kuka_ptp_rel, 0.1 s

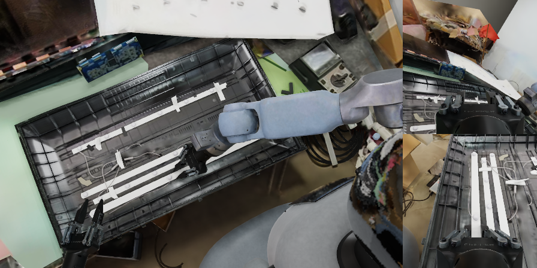R joints -19 72 -55 71 23 -24 -25, 381 145 19, 3 60 -80, 100 -5 0, 19. L joints 99 -19 -17 -85 -90 -25 48, 364 364 226, 76 -62 -19, -48 -74 48, 43. Camera 68 232 1350, 28 -15 -95, -47 -88 0

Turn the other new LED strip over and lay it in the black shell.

R: PTP_REL {A1 -0.04, A2 -0.04, A3 0.01, A4 0.11, A5 -0.03, A6 -0.04, A7 0.08}
R: GRIP(31.6)
L: GRIP(44.4)
